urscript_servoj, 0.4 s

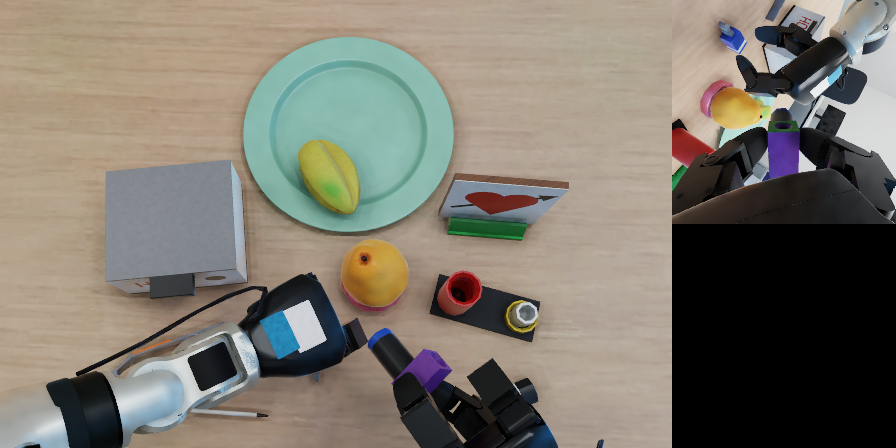R joints -2 -45 54 -16 -78 28 -76, 166 -48 156, 75 56 -35, 1 51 86, 23, tips -7 65 133, -8 96 128, -46 39 61. L joints -50 54 -79 -10 49 7 10, 207 51 45, 5 3 -100, 21 -98 -2, 33, tips 4 64 125, 4 105 131, 44 45 57. Camera 145 10 728, 27 1 -96, -1 -100 -2
servoj([-0.0285, -0.7843, 0.9493, -0.2708, -1.3605, 0.4883, -1.3297]) # right
rq_move(192) # right
set_thumb([-0.007, 0.065, 0.133]) # right
set_index([-0.008, 0.096, 0.128]) # right
set_middle([-0.046, 0.039, 0.061]) # right
servoj([-0.8806, 0.9417, -1.3816, -0.1680, 0.8600, 0.1170, 0.1689]) # left
rq_move(165) # left
set_thumb([0.004, 0.064, 0.125]) # left
set_index([0.004, 0.105, 0.131]) # left
set_middle([0.044, 0.045, 0.057]) # left

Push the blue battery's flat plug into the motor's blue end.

servoj([-0.0255, -0.7866, 0.9587, -0.2592, -1.3686, 0.4925, -1.3390]) # right
rq_move(249) # right
set_index([-0.008, 0.097, 0.128]) # right
servoj([-0.9983, 0.9109, -1.3438, 0.1037, 0.5008, -0.2629, 0.1599]) # left
rq_move(147) # left
set_thumb([0.003, 0.064, 0.125]) # left
set_index([0.004, 0.104, 0.131]) # left
